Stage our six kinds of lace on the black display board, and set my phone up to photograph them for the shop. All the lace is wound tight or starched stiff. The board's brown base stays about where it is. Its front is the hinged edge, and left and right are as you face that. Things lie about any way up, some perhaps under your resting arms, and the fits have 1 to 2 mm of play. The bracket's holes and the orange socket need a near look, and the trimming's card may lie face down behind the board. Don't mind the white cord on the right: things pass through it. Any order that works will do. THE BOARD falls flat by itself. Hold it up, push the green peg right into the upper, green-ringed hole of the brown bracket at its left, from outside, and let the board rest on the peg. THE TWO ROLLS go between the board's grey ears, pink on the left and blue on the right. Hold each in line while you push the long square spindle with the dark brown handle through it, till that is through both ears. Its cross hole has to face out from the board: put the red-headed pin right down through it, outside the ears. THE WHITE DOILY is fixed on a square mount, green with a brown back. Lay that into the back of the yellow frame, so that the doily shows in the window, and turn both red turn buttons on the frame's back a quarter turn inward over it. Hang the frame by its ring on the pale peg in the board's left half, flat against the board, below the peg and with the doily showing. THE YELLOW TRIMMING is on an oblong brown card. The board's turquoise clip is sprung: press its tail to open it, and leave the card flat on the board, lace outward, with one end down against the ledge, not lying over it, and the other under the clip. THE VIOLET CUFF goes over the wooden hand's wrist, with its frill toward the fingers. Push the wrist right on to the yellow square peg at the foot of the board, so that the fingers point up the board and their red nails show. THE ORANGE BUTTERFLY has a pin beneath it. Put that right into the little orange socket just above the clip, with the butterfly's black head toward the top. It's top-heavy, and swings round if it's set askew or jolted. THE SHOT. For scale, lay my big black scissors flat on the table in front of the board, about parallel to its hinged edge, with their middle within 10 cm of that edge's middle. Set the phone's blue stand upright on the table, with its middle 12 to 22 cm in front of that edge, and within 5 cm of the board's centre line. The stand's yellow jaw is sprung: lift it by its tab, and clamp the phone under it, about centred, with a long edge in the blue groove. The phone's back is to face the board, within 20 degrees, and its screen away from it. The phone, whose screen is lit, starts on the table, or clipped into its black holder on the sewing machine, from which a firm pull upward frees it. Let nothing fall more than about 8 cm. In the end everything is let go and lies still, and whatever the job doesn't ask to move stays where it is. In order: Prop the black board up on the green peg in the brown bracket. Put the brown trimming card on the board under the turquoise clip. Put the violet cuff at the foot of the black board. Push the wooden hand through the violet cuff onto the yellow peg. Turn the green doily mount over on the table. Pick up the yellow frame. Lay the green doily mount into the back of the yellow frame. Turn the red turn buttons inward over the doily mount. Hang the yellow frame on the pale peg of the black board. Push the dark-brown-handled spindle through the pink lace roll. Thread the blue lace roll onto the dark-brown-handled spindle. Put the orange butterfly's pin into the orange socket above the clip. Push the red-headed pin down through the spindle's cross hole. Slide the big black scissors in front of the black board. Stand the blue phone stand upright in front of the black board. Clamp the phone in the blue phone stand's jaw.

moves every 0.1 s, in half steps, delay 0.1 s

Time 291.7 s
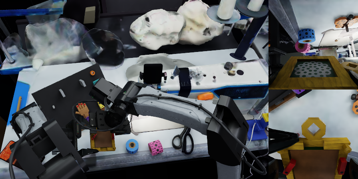C555 R475676330458591496589542518088 L469679326577561517486489599082

R500508500
R500506500
R500504500
hold
hold
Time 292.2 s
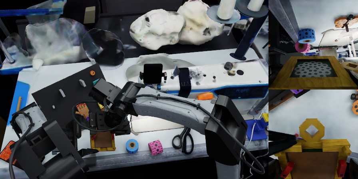C555 R475678330459591495589541518088 L469679326577561517486489599082

hold
R502498500
hold
R502496500500498500495
R500496500500500500495
R500498500500500500490
R500498500500500500490
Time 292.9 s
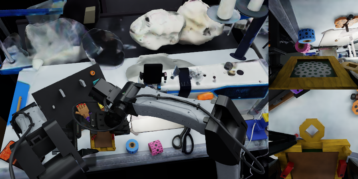C555 R475678330459591495589541518082 L469679326577561517486489599082

R498498500500500500490
R498498500500498500490
R496496500500498500490
R494498500500498502490
